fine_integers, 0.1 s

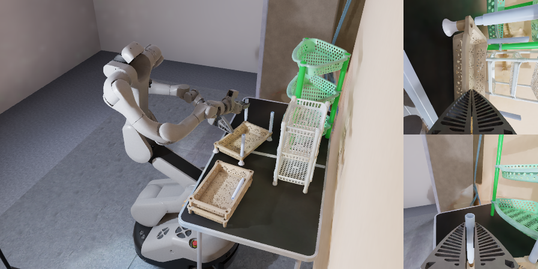R 487 401 181, 36 88 -32, 93 -38 0, 16. L 438 269 58, 87 -34 -37, 35 -12 93, 0. Camera 886 -1462 1253, -28 77 -56, 94 34 0
48686,40142,18078,-17625,-11842,-12691,1599,43834,26900,5817,16636,11552,7643,0

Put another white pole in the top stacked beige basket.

48772,40040,19546,-17700,-11855,-12666,0,43544,27206,5030,16777,11705,7606,0
